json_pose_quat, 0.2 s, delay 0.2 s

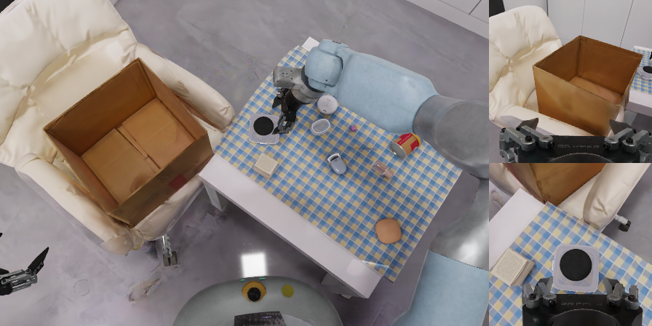R 577 -103 77, 2 31 -95, 99 -10 -1, 76. L 294 454 257, 75 -32 -59, -38 -93 2, 104. Camera 171 18 1075, 28 -3 -96, -10 -99 0
{"right": {"position": [0.577, -0.103, 0.077], "rotation": [0.109, -0.735, -0.660, -0.112], "gripper": 0.076}, "left": {"position": [0.294, 0.454, 0.257], "rotation": [0.098, 0.875, -0.165, 0.445], "gripper": 0.104}}

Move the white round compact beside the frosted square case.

{"right": {"position": [0.599, -0.157, 0.095], "rotation": [0.087, -0.672, -0.732, -0.067], "gripper": 0.077}}
